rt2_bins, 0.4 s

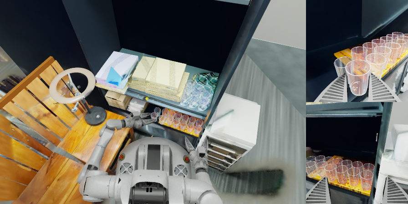R 358 -268 169, 93 -2 -36, -2 -100 2, 119. L 564 20 64, 44 -81 -37, -88 -48 1, 46. Camera -125 -29 1279, 56 4 -82, 5 -100 -1

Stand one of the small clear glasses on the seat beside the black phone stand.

0 128 128 128 128 128 128 4 110 186 135 128 127 153 167
